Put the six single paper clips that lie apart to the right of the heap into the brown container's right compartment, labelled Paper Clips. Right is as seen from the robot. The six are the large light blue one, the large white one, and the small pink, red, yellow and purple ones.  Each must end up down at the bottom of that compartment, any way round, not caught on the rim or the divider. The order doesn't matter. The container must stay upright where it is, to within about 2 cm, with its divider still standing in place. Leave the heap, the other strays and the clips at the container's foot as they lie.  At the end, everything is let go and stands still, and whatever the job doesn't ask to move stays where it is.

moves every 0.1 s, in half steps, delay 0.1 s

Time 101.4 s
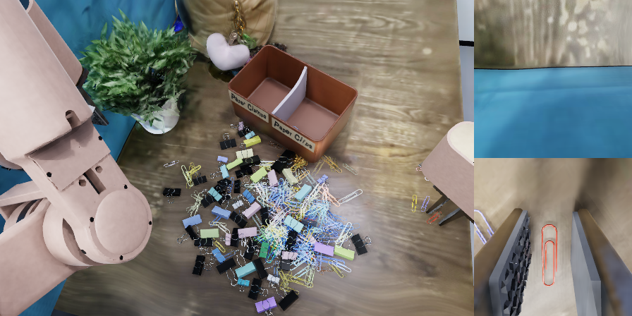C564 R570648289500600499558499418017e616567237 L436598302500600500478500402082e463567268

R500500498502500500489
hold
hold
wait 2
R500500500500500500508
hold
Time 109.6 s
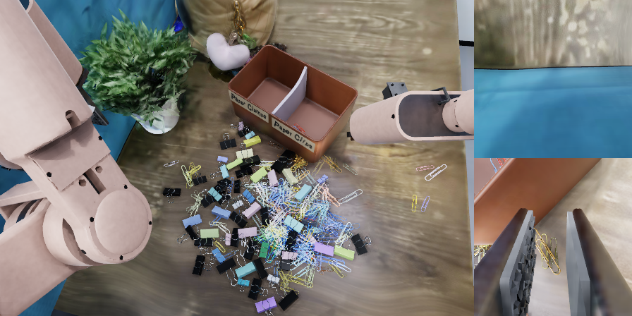C564 R542631315476591533597526500013e608568236 L436598302500600500478500402082e463567268

R624590420444556478500e495466512
R614562421452552478500e493466513
R591538435464544481500e495472508
R555516460479526488500e496482506
R521504484492510495500e496492502
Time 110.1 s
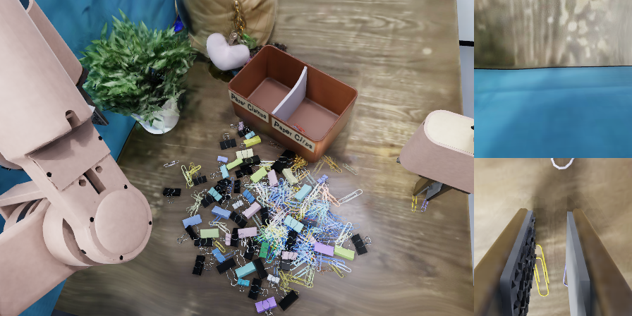C564 R568647297499600500589501454013e607562239 L436598302500600500478500402082e463567268

R504500498
hold
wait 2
R500502498
R502502496500504500500
R504502496
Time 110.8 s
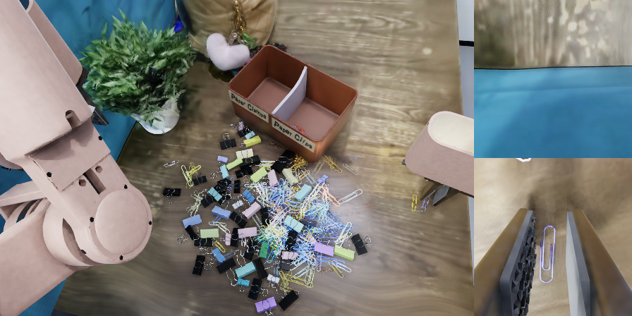C564 R568646297500600499587500452013e607561239 L436598302500600500478500402082e463567268

R502502498500506500500
R500504500500508500500
R500504500
R500504500
R500504500
